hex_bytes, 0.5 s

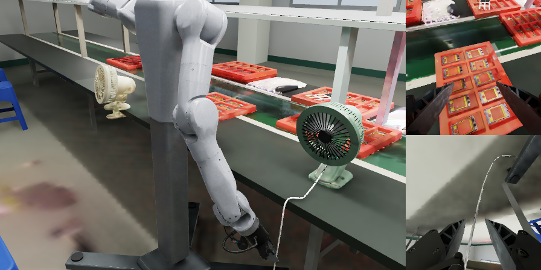R 244 817 872, 63 78 2, -3 0 100, 35. L -25 381 1646, 53 83 20, 38 -2 -93, 83. Camera 577, 0 40 92, 100 0 0

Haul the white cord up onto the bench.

7F980086080680580496C800800800800800800000
